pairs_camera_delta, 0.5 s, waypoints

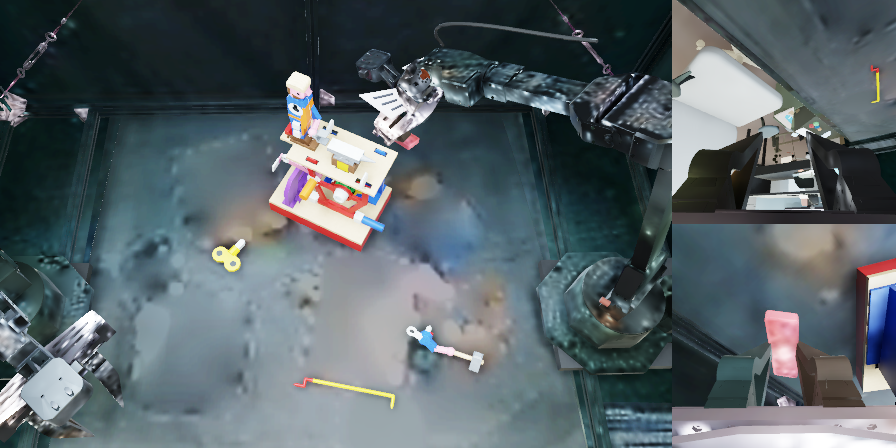R 113 -165 1079, -17 31 94, -67 66 -34, 19. L -271 221 694, 47 72 51, 63 -68 38, 40. Camera 961, 1 -45 -89

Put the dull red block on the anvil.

R: position x=+58 y=-93 z=-154 rotation rx=+1.2 ry=-3.6 rz=-4.4 grip=-19 | L: position x=+0 y=+0 z=+0 grip=-1
